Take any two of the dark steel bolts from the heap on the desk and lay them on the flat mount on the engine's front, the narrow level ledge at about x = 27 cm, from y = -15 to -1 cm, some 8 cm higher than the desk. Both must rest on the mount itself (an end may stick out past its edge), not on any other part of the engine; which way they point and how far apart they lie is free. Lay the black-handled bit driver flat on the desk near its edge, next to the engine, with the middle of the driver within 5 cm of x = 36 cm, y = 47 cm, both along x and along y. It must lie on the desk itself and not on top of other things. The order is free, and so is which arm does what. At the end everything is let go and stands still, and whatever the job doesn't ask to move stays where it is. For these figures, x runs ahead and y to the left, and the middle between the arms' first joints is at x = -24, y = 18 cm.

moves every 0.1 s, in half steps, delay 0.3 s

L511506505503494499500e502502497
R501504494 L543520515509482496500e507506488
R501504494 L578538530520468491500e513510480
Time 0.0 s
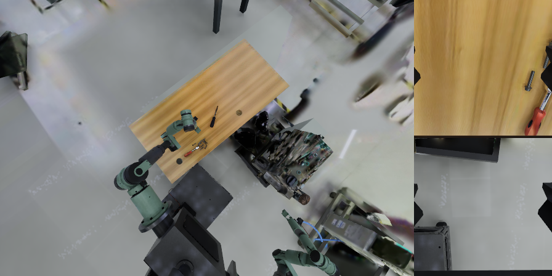C582 R640766155517597520572501431076e612748099 L472765309500600501574500432077e430741287

R500502496 L603550546527460486500e516514470
L614552555534460484500e518516467
L616544556539464479500e520516465
L610530547539474479500e518514467
L589516535531484481500e517510473
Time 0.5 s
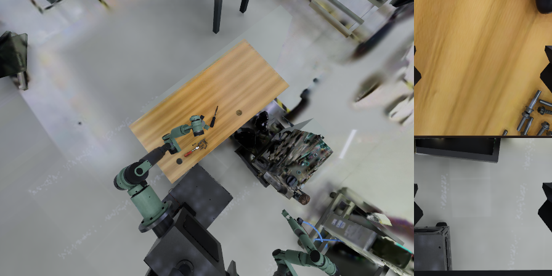C582 R640766155517597520572501431076e612748099 L489773318505598519589505454077e432743283

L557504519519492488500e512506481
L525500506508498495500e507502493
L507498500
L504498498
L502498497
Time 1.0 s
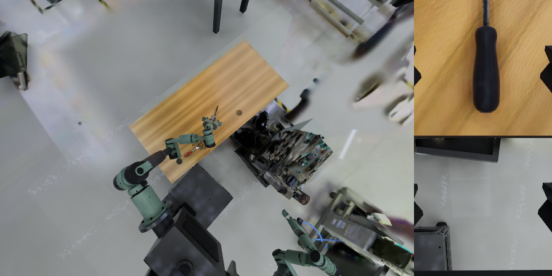C582 R640766155517597519572501431076e612748099 L510779327513589545596501471077e436746276

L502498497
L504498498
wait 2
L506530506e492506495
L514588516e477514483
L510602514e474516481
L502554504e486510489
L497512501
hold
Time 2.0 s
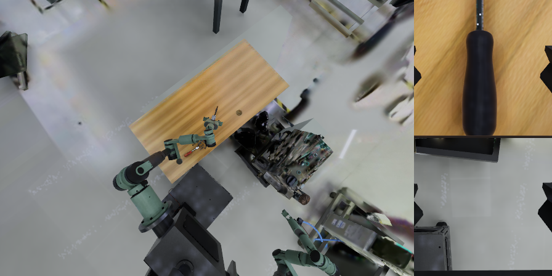C582 R640766155517597519572501431076e612748099 L512787329513588546596500472077e434747275

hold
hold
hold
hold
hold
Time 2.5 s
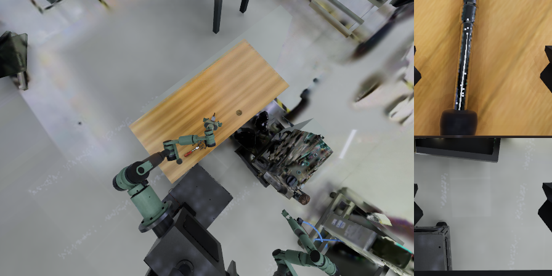C582 R640766155517597519572501431076e612748099 L512795330512588545596501472077e432748273

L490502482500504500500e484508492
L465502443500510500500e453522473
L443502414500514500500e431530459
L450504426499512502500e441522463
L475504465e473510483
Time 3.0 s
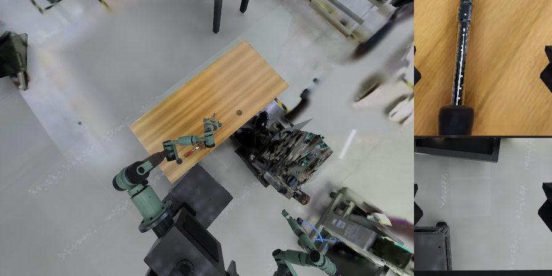C582 R640766155517597519572501431076e612748099 L511794327514588545595500470077e430749272

L495502492
hold
hold
hold
L500500500500500500460
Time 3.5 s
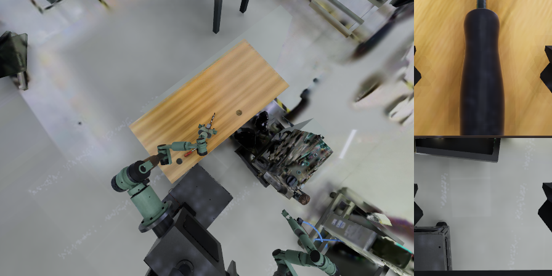C582 R640766155517597519572501431076e612748099 L503795315516589543593501464077e421753266

L500500500500500500460
L500500500500500500460
L500500500500500500460
L500500500500500500470
L500500500500500500473
L500500500500500500473
L500500500500500500473
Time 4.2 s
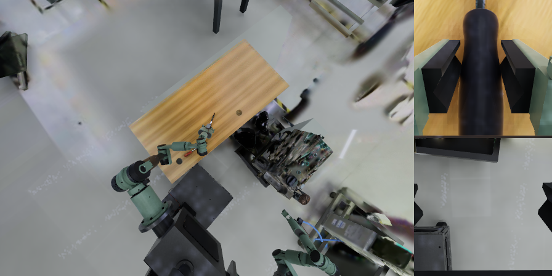C582 R640766155517597519572501431076e612748099 L503795315516589543593501464028e421753267

L500462500
L500424500
L503446502
L502484501
hold
hold
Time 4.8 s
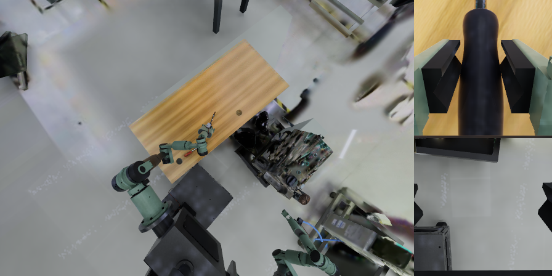C582 R640766155517597519572501431076e612748099 L504786315517588544593501463028e424752268

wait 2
L517506499e511500497
L557520491e542496493
L602532481e574492487
L625534474e592486482
L614528472e587482481
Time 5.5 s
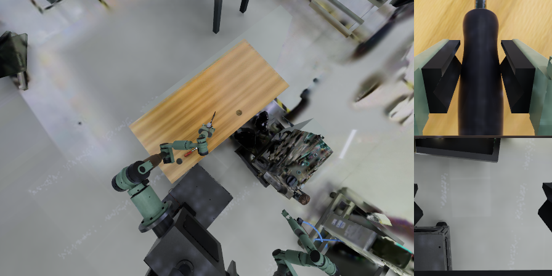C582 R640766155517597519572501431076e612748099 L506787315516589543593501464028e427751269

L578514481e558486487
L534504491e525494494
L507500497
hold
hold
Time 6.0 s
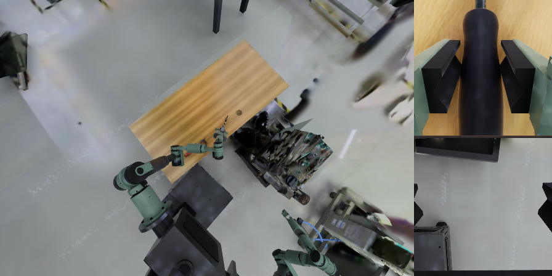C582 R640766155517597519572501431076e612748099 L530794309517589543593501463028e445748265

hold
L501502503
L500504500
L500504500
L500504500
L500504500e493496515
L500504500e492496516
L499506502
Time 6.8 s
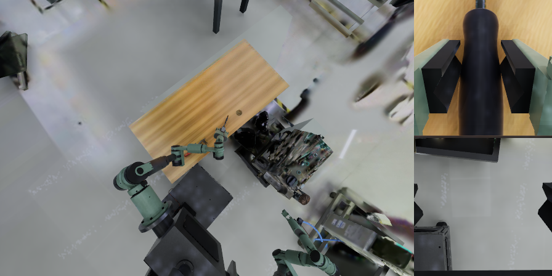C582 R640766155517597519572501431076e612748099 L531794309517589543593501463028e445748265

L500506500
L500506500
L500504500
L500500500
hold
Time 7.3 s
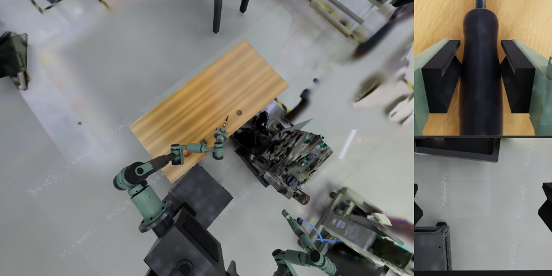C582 R640766155517597519572501431076e612748099 L531795309517588544593501463028e445747267

hold
L498498499
L498496499
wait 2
L500500500500500500514
L500500500500500500511
L500500500500500500510
hold
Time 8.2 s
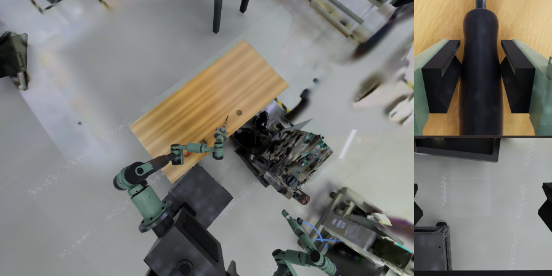C582 R640766155517597519572501431076e612748099 L531795309517588544593501463028e445747267

hold
hold
hold
L501450498
L501402498
L503430502
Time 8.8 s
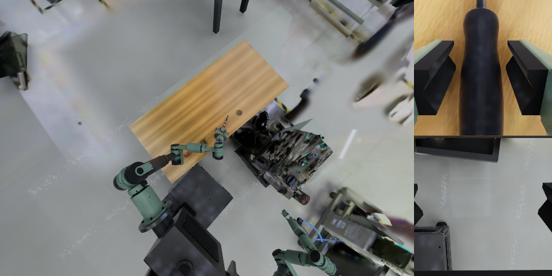C582 R640766155517597519572501431076e612748099 L531795309517588544593501463037e445747267

L502480501
hold
hold
hold
L494502499503500502500e494504499
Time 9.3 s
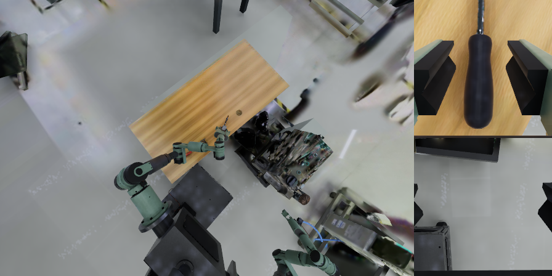C582 R640766155517597519572501431076e612748099 L531782309517588544593500463037e448745269

L476504490511500502500e478512493
L456504472520502503500e456522484
L437506453527504503500e438530478
L426506430528506501500e424534471
L417506406525508497500e415534463
L413504386520510491500e408532459
L411502378514512490500e407526456
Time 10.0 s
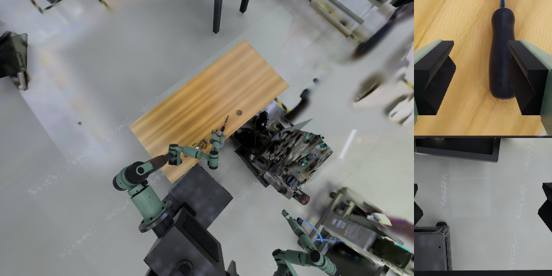C582 R640766155517597519572501431076e612748099 L521783302517581557592508462037e439749265

L412498381505510489500e414520456
L422496395497508489500e427514462
L436496417496506491500e444508469
L461498449496502495500e465504480
L484500480e489502491
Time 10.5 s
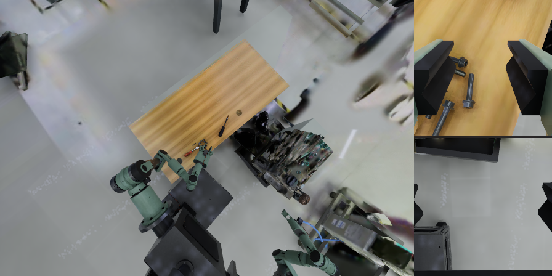C582 R640766155517597519572501431076e612748099 L500782272529571564589504455037e418756256

hold
hold
hold
hold
L510512514501502498500e494496513
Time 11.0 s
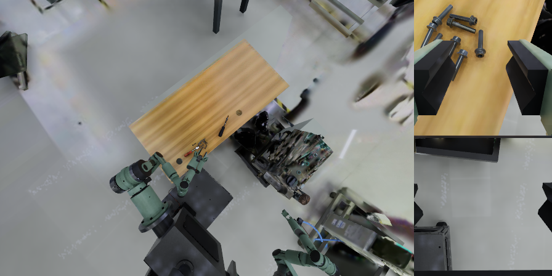C582 R640766155517597519572501431076e612748099 L492782264532571563589501454037e411757252

L532542544503506499500e483488542
L542566569502506501500e479482560
L532554562e484484551
L511524531e492492524
L500504507
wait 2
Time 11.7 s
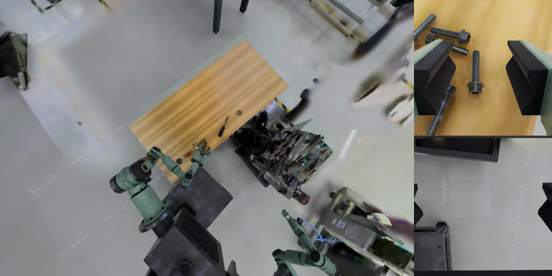C582 R640766155517597519572501431076e612748099 L499792275534570562587501451037e407754261

hold
hold
L500502500500502500486
L500504500500502500486
L500506500500500500489
L499506502
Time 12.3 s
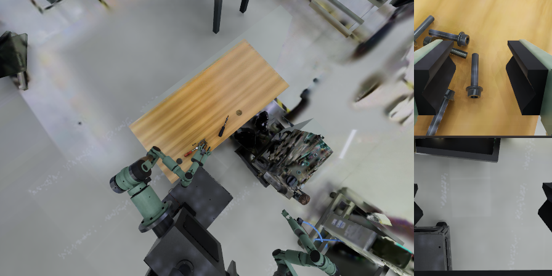C582 R640766155517597519572501431076e612748099 L499793275534571562587501451035e407754262

L500506500
L500506500
L500504500
L500504500e491504487
L499506502e488504485
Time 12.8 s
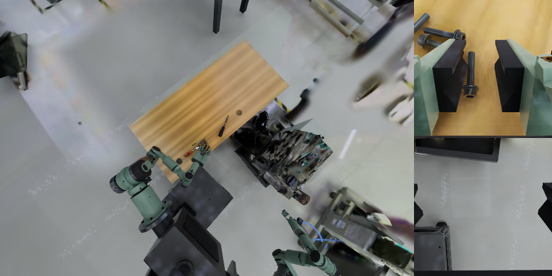C582 R640766155517597519572501431076e612748099 L500793275535570562587500451020e407754262

L497506501
L500506500
L500500500
L500500500
hold
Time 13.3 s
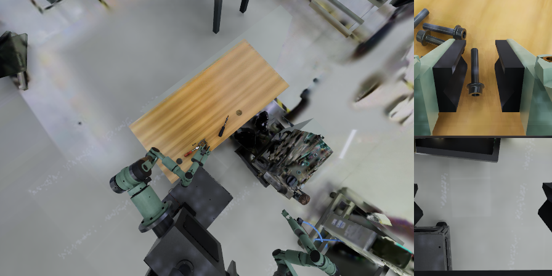C582 R640766155517597519572501431076e612748099 L499795275535570562587500451020e405754260

L498500499
L498498499
hold
L500500500500500500480
L500500500500500500480
L499500502500500500488
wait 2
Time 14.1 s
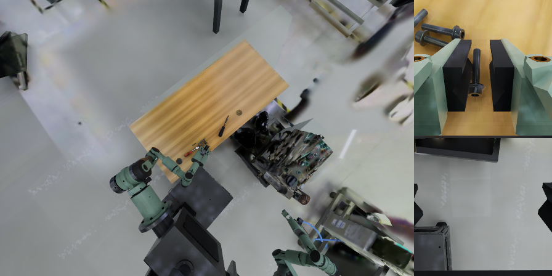C582 R640766155517597519572501431076e612748099 L500795275535570562587500451008e406754260

hold
L500452500
L501402498
L503432499
L502482501
L499500502
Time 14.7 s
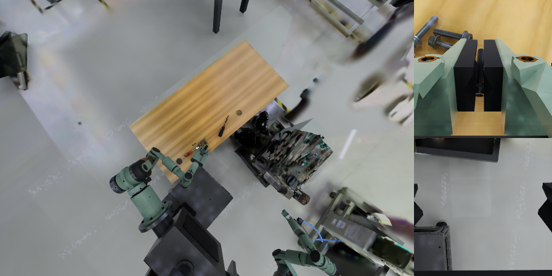C582 R640766155517597519572501431076e612748099 L499789275534571562587502451004e407755260

hold
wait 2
L519502493500504500496e513500501
L571506474499518502496e545498507
L636508448499534502496e587492512
L693504422499548502496e625482515
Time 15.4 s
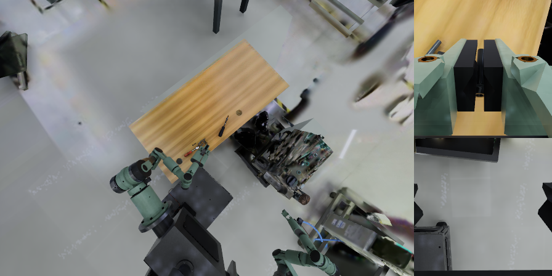C582 R640766155517597519572501431076e612748099 L500783274535571562587501450004e413755260

L727494397499558502496e653468516
L740478377497562501496e670448512
L738460361497564501496e676428506
L722442356498562499496e671412499
L698426357500556496496e656400489
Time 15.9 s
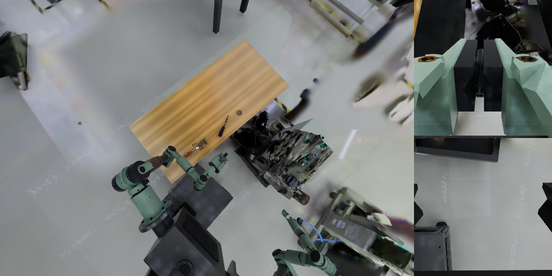C582 R640766155517597519572501431076e612748099 L537785259551572546566502425004e435751262

L666420368500548496496e634398482
L629422388499538494496e606408477
L592434414499526494496e574426480
L552458450499516497496e543454487
L522480481501506498496e518482495
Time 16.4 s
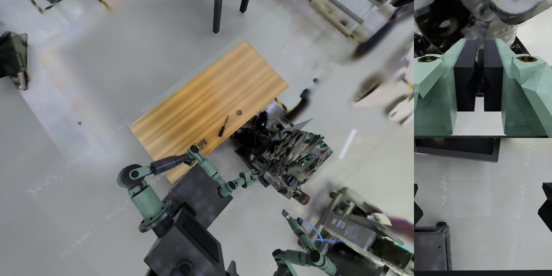C582 R640766155517597519572501431076e612748099 L594770220568572511515501401004e478728261

L504496498
hold
hold
hold
L508506495e507490504
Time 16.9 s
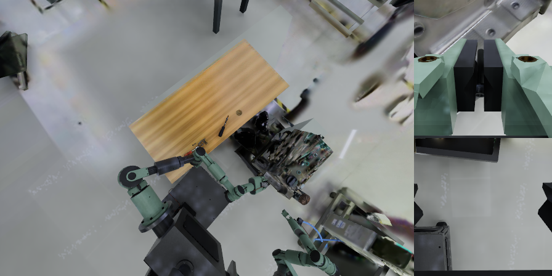C582 R640766155517597519572501431076e612748099 L604762210570571503505500400004e488718258

L522524488500504500496e520466510
L538538496e532440517
L548542518e539426517
L546532536500498500496e534430514
L533518535e522452507
L515504517e511478502
L505500503
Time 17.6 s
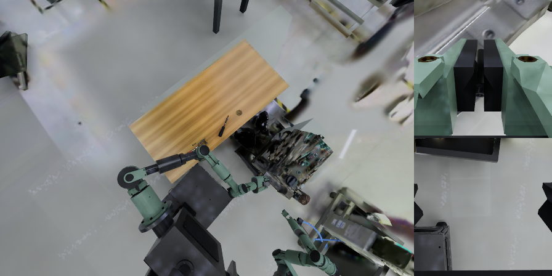C582 R640766155517597519572501431076e612748099 L611771211570571502504500400004e493708261

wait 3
L500502500
L499504502
L500504500
L500504500
L500506500
L500506500e507488500
L500506500e506484501
L500504500
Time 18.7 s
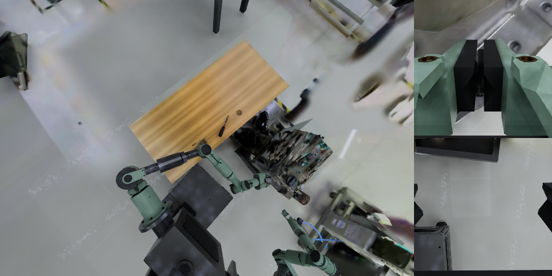C582 R640766155517597519572501431076e612748099 L615773215570571503505500400004e496703262

L500504500
L500500500
hold
hold
hold
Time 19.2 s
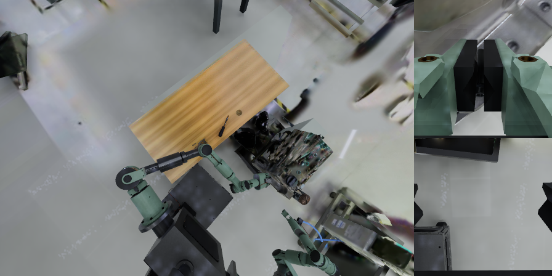C582 R640766155517597519572501431076e612748099 L615774215571571503504500400004e496701262

L500502500500500500515
L500502500500500500515
L500500500500500500514
hold
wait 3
L480462497
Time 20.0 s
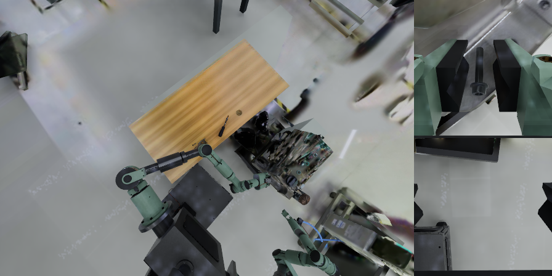C582 R640766155517597519572501431076e612748099 L615774214571571503504500400018e496700263

L459422493
L443404493
L435406495
L463446498
L492484502
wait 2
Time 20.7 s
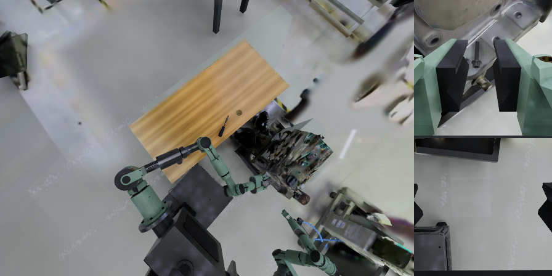C582 R640766155517597519572501431076e612748099 L603756213570571503504500400018e495694271

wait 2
L494502499e497506501
L473506497501500503500e489526503
L450512501500498504500e475554506
L428514509499496506500e460576508
L411512522499492509500e446592506
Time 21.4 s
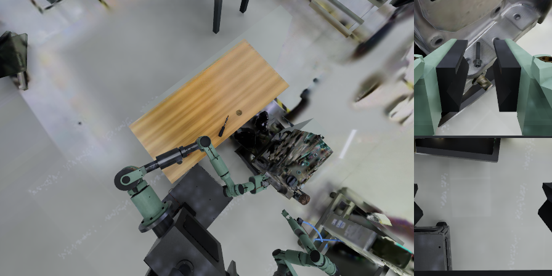C582 R640766155517597519572501431076e612748099 L601755213570571503504500400018e494695272

L399508541497488508500e435602502
L390506559496484510500e422606501
L385508579496480510500e417604493
L383510589496478510500e413596488
L382514594497476512500e417582486
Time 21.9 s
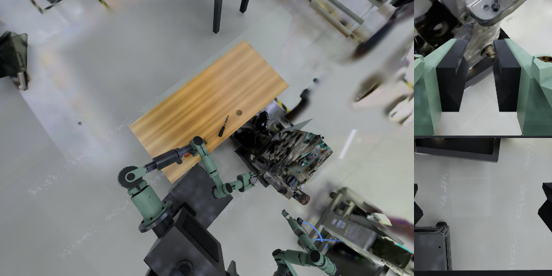C582 R640766155517597519572501431076e612748099 L579757219565575507511500401018e482715273

L392514586498476511500e428566483
L414514566499480509500e441548484
L445510539499488506500e464528489
L479504515e485512498
L496502502
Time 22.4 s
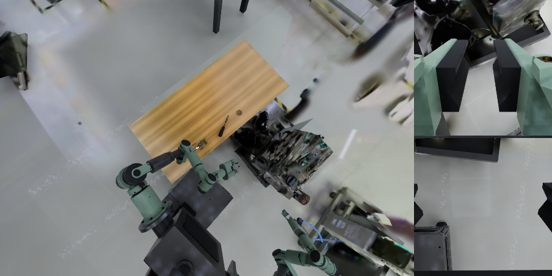C582 R640766155517597519572501431076e612748099 L551759241556581518530500405018e462736271

hold
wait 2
L497502508e492502505
L493512531502492497500e477506514
L486524560504482493500e452510527
L474534587506474490500e429512538
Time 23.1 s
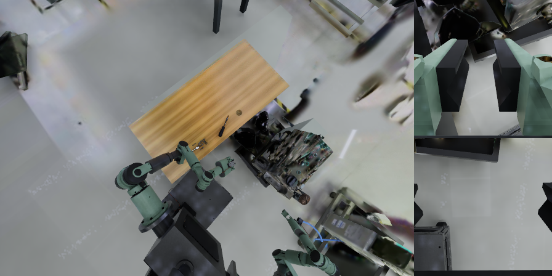C582 R640766155517597519572501431076e612748099 L546760245553582519534500406018e457739270

L458540608510470485500e405514547
L443544620512470484500e383510552
L427544624515474483500e367502554
L413540620519478481500e351490553
L397536608519482481500e342476552
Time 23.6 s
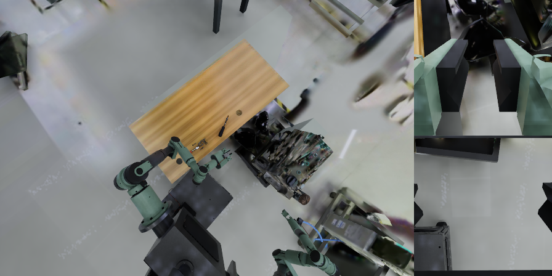C582 R640766155517597519572501431076e612748099 L539767265556575535552501415018e440741279

L388530588520492484500e338460547
L382526563517500487500e340442541
L379524535514508490500e346426535
L378524506510516495500e356412530
L377526482504522500500e373402526
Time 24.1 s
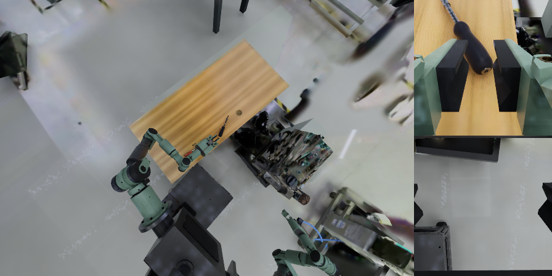C582 R640766155517597519572501431076e612748099 L515775292561558554565503424018e402735291

L380526462500524504500e390398521
L383524450497524508500e409398516
L389522440494524510500e429402515
L400520442491522511500e445410513
L415516447491518511500e460424508
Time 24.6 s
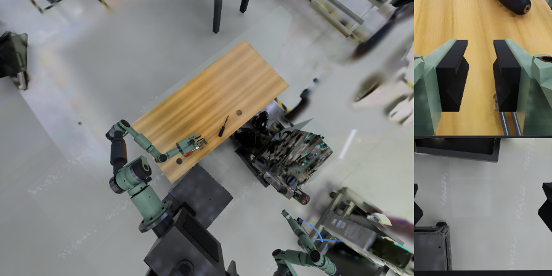C582 R640766155517597519572501431076e612748099 L485781289571553546552504415018e369712299

L434510459493514507500e475444506
L461506476497508505500e486466503
L485504490e494488501
hold
hold
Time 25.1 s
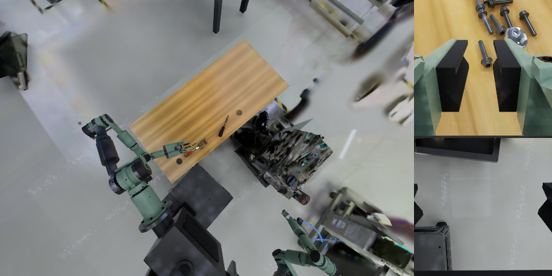C582 R640766155517597519572501431076e612748099 L463785276573561530537500407018e358694301

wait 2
L507500504e499504497
L524502510500494500500e500530486
L542508519502484501500e500564469
L548516521501478503500e500592451
L546520517496476507500e500598436
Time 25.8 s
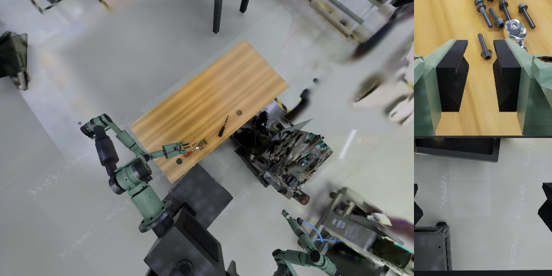C582 R640766155517597519572501431076e612748099 L462785276573562529536501407018e357693301

L533526511489476510500e500594429
L518530504486478510500e498582428
L508528498487484509500e500564436
L504518493491490506500e500540458
L502508497496496502500e502516482
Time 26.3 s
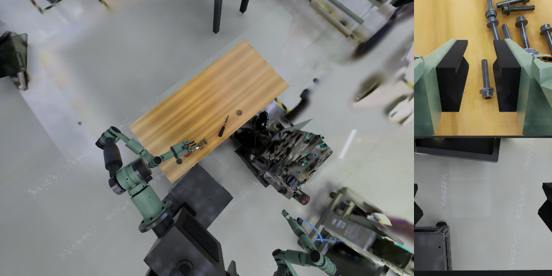C582 R640766155517597519572501431076e612748099 L473789281564566540551503414018e357714288

hold
hold
hold
hold
L499502502500500500505
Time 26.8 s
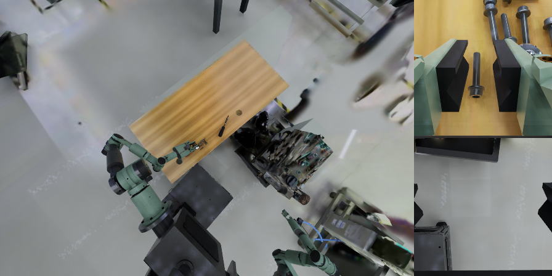C582 R640766155517597519572501431076e612748099 L475793280557571541558500418018e357723279

L499504502500500500505
L499504502
L498504503
L496504502e491502487
L497504501e489504484
L498504499
